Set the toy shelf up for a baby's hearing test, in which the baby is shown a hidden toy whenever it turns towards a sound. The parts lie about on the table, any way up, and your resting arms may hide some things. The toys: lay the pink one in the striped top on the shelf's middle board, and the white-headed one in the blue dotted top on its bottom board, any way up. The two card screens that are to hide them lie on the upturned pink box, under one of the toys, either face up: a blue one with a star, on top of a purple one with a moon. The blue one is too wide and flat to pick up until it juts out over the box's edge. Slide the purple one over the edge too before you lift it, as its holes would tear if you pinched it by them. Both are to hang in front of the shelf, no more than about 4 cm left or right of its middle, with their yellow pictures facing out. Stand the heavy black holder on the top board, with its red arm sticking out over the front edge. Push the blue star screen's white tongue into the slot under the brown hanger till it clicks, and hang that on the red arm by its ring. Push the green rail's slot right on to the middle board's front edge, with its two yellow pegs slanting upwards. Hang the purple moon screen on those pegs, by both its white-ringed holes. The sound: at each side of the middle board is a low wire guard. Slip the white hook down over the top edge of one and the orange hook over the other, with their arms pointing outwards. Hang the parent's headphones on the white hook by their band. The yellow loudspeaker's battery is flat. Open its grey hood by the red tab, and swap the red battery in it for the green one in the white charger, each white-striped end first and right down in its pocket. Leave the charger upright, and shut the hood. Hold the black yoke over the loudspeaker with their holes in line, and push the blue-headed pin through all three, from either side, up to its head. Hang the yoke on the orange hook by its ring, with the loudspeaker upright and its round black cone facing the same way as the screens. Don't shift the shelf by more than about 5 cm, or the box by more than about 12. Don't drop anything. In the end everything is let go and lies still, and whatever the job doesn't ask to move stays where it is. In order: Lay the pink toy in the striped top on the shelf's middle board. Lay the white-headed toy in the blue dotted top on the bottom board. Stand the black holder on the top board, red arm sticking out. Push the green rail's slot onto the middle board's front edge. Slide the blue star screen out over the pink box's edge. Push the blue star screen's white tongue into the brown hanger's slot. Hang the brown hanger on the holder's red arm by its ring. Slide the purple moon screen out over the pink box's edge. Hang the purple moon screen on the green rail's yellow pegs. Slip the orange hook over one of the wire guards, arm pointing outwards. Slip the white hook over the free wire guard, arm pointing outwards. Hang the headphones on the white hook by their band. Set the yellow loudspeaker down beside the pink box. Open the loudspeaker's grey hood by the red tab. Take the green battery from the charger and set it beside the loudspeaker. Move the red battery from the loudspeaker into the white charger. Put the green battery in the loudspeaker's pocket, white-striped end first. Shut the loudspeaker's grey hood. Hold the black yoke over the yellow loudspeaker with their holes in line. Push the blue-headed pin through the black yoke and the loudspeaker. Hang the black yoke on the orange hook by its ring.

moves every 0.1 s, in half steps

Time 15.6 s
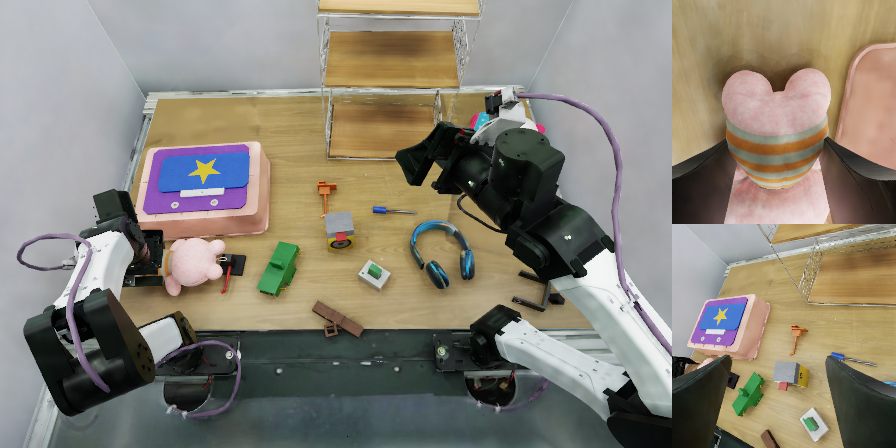C561 R532634355457525587584546528082 L396711338463591516492480598066

L498504506
L498504504
L498504502
hold
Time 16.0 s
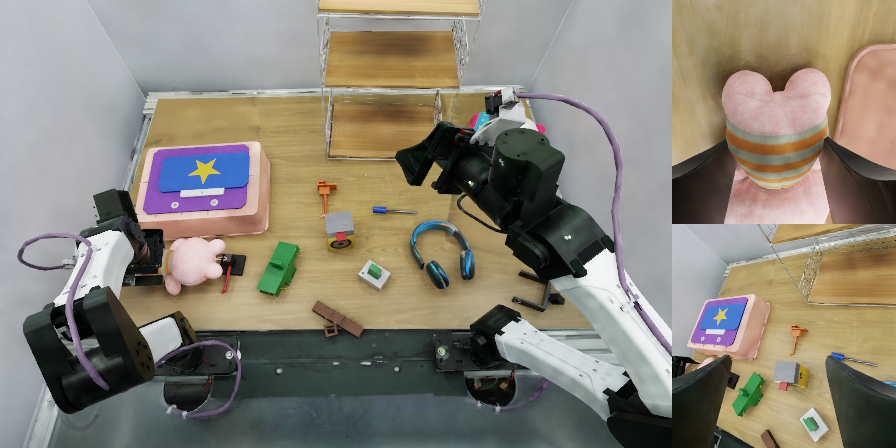C561 R532634355457525587584546528082 L396712339463591516492480598066

hold
hold
L498500500500498502514
L500500500500500502514
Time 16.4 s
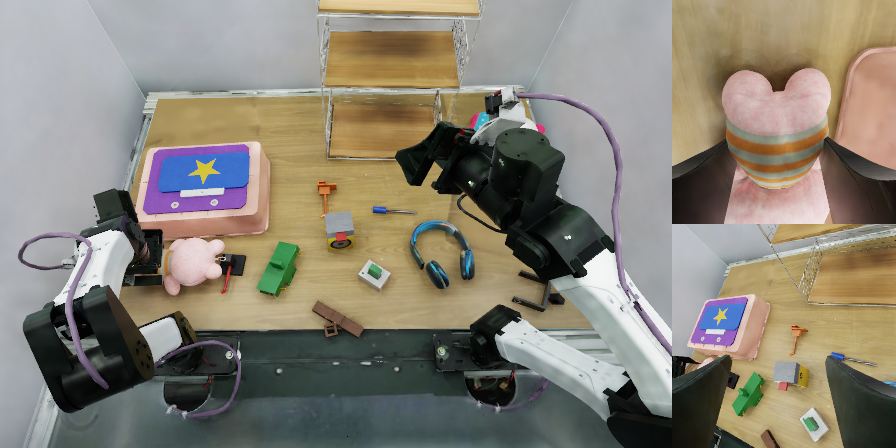C561 R532634355457525587584546528082 L395712339462591516492480598072

L500500500500500502513
hold
hold
hold
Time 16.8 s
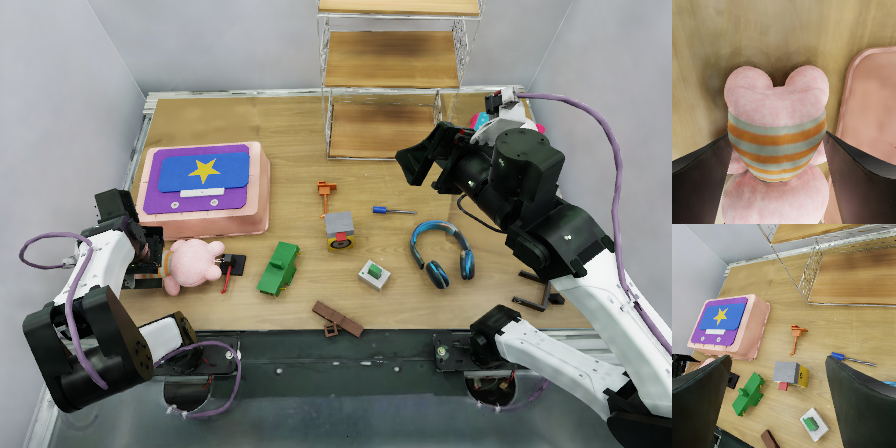C561 R532634355457525587584546528082 L395712339461591516492480598079

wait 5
L500482502504500500500
L500464502506500502500
L502456498
L504454494502500500500
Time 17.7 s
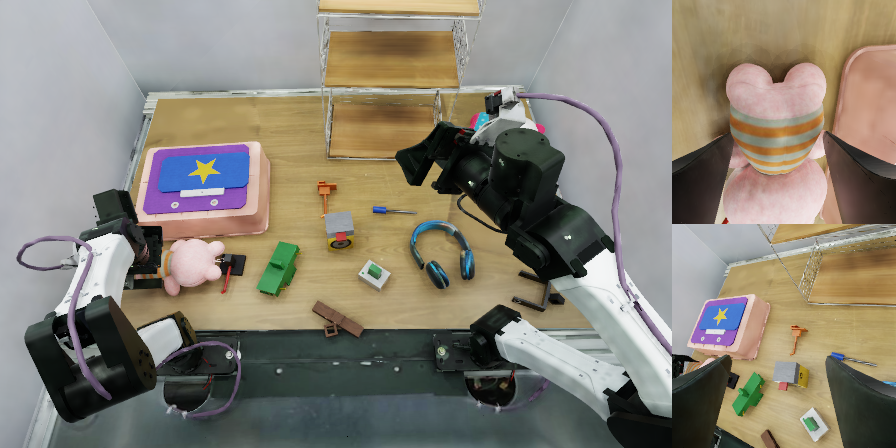C561 R532634355457525587584546528082 L396709338460590518492478597079

L506446490
L509438486496500498500
L505442476508502494500
L500450466519504489500
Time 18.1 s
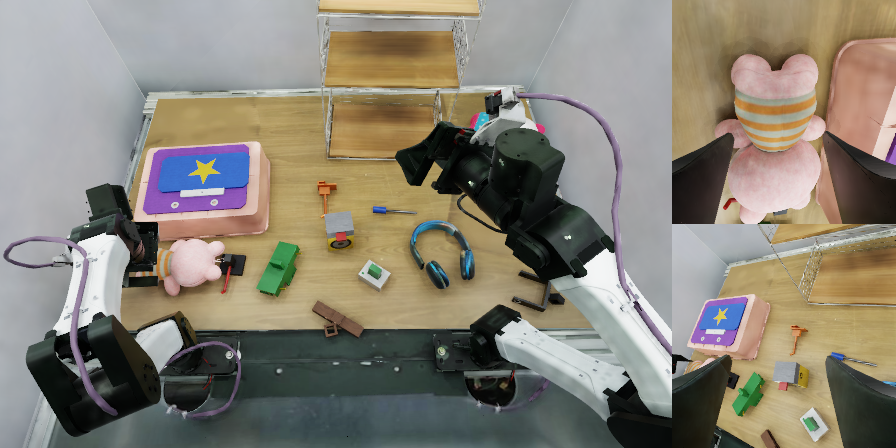C561 R532634355457525587584546528082 L396702337460589520492475596079

L494462454531510483500
L494476450533516482500
L512496463523524481500
L521502479527532481500
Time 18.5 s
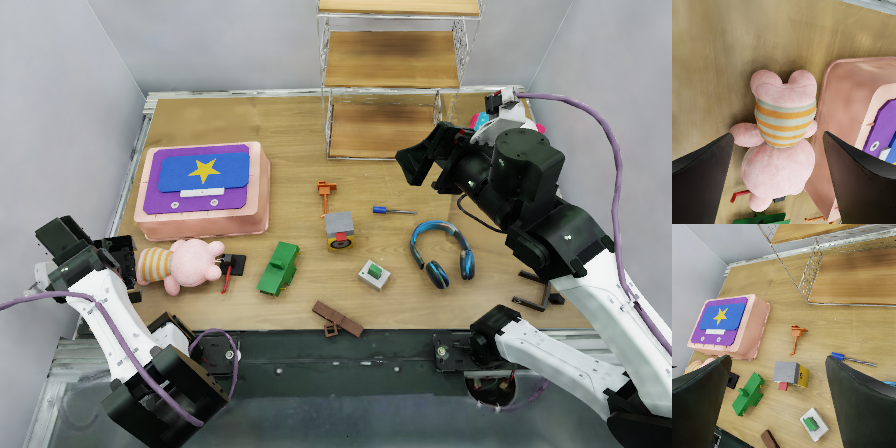C561 R532634355457525587584546528082 L391697329461586533486459590079

L522502491533536480500
L520500497531530483500
L517500513531530489500
L525500529526532493500
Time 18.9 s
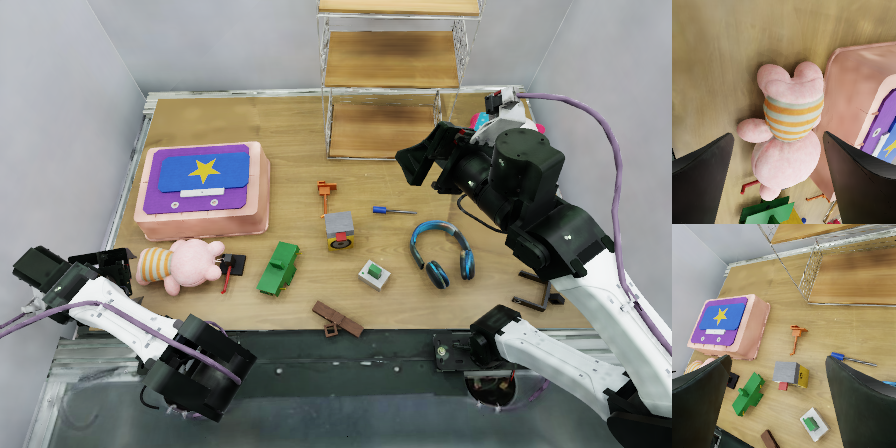C561 R532634355457525587584546528082 L392699326470585544488451586079

L519504531526526495500
L507502530526518497500
L501502530526516497500
L499500530528514497500
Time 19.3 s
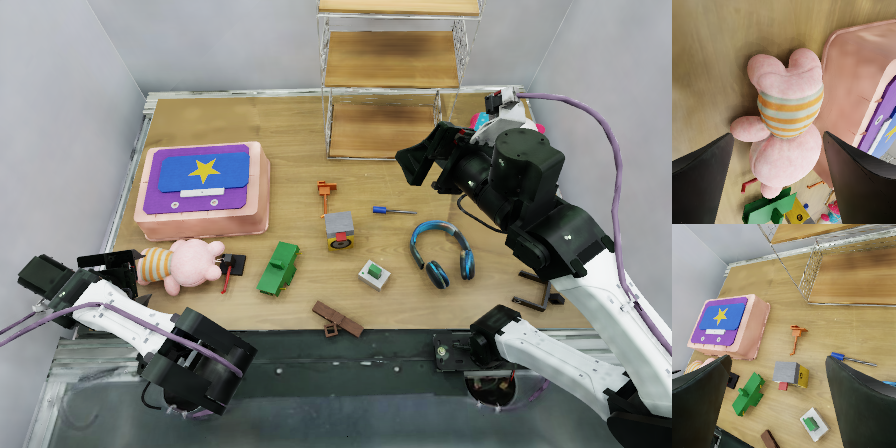C561 R532634355457525587584546528082 L394702329476582552491445583079

L497496526524514499500
L497490522520512503500
L497484520516512505500
L499484516514510505500
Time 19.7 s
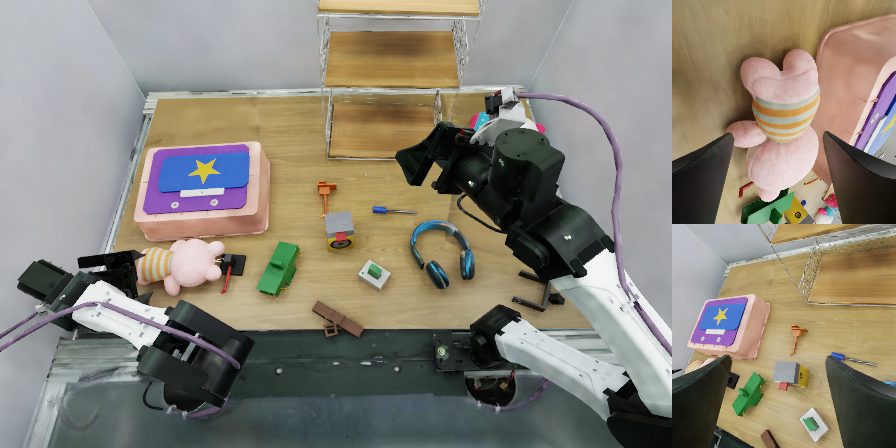C561 R532634355457525587584546528082 L393703330478580556492441581079

L499486514512508503500
L501488512512508503500
L501490512510506502500
L502492508506506500500
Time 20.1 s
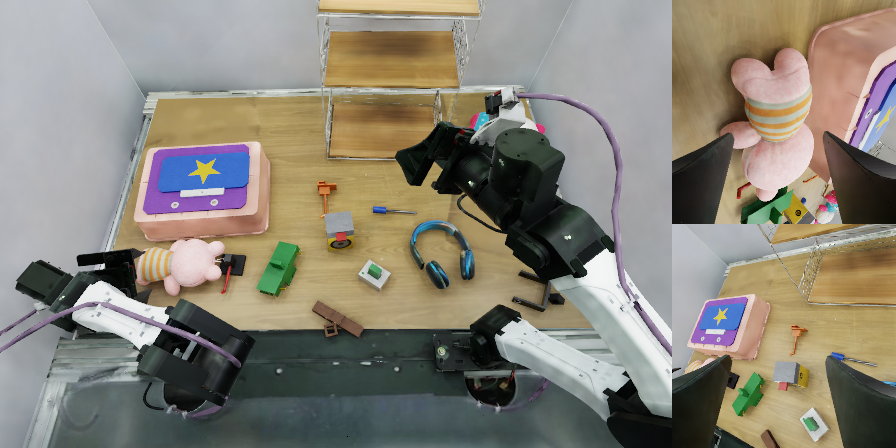C561 R532634355457525587584546528082 L393702331478577559494438578079

L502496504
hold
hold
hold
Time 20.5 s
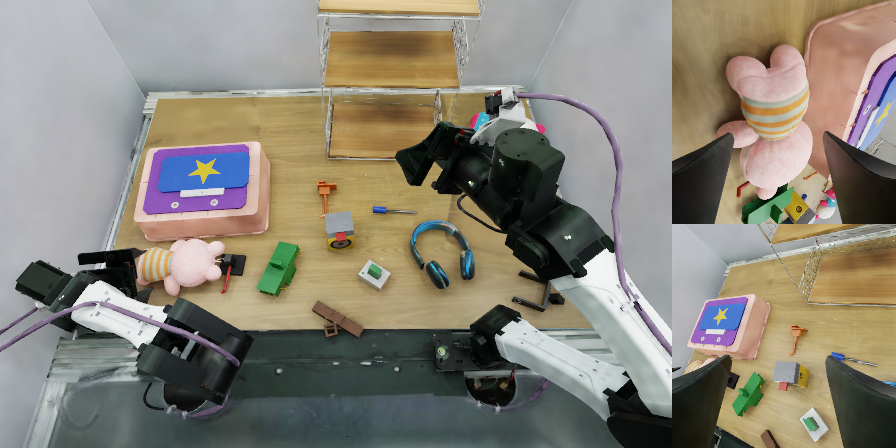C561 R532634355457525587584546528082 L394702332480577561495437578079

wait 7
L498504506496500500500
L497512512494502500500
L495520518492502500500
L493522522492502500500
L489524521492498502500
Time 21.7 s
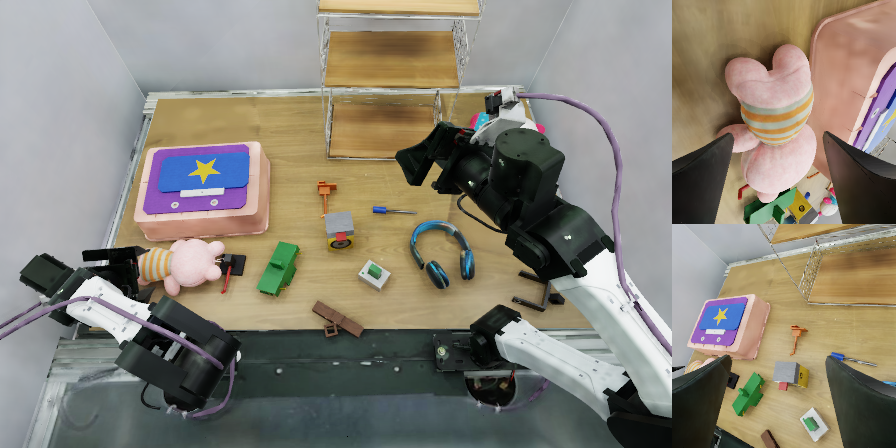C561 R532634355457525587584546528082 L394704334483579558497440580079

L487524521492498502500
L489526521494496502500
L491526520494496502500
L493526518496496502500
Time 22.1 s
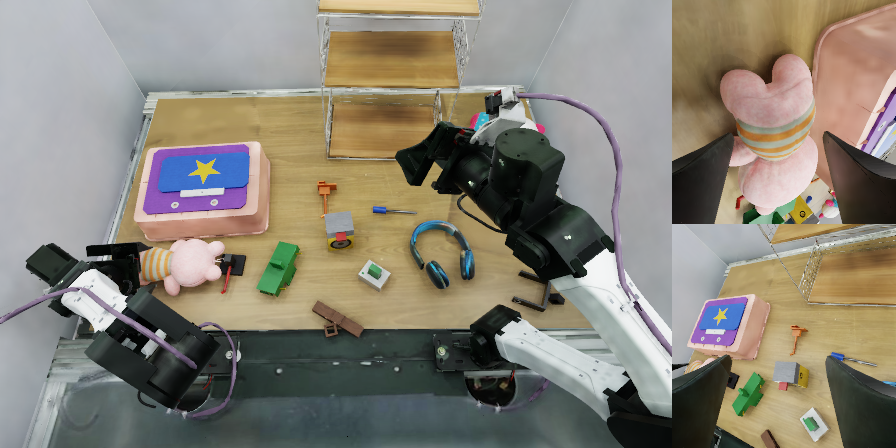C561 R532634355457525587584546528082 L393708337485582556497443582079

L497528516
L500524510
L504524506
L504524506
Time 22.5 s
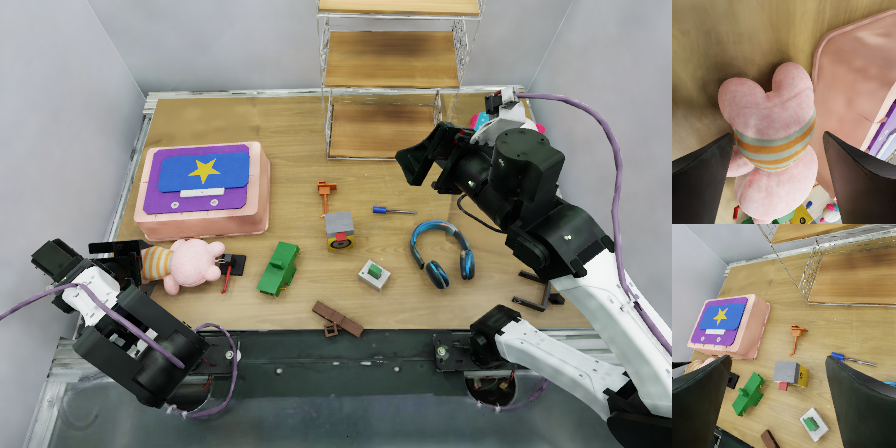C561 R532634355457525587584546528082 L392709339484582555497443582079

L506524506
L506528508
L506528508
L506526508
